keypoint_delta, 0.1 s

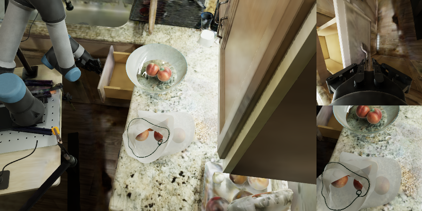R -339 1237 994, 53 85 -7, -84 53 11, 19. Camera 1121, 0 85 52, 100 0 0

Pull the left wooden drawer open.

R487498502494504502502499501
